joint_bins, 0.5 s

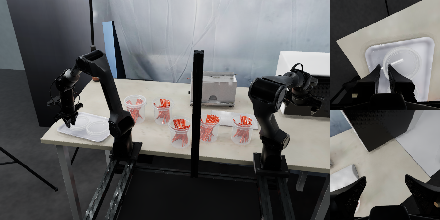R joints -35 55 -34 4 40 -6, 200 -428 193, 50 -30 -81, -52 -85 0, 100. L joints 63 108 -58 3 41 -3, 142 607 37, 4 8 -100, 91 -41 1, 20. Camera -966 -34 836, 85 14 -52, 16 -99 0

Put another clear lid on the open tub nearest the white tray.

128 128 128 128 128 128 255 128 129 129 128 126 128 51
